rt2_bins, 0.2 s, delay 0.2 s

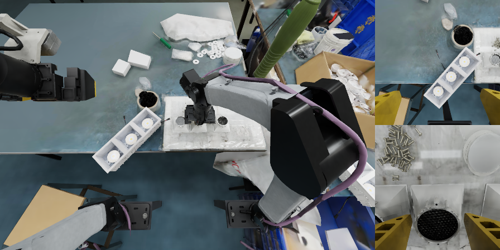R 335 -47 34, 14 0 -99, 1 -100 0, 62. L 275 277 302, 46 2 -89, 2 -100 -1, 94. Camera 58 4 556, 44 -1 -90, -1 -100 0

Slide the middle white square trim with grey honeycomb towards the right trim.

0 128 128 135 128 128 128 145 128 128 128 128 128 128 0
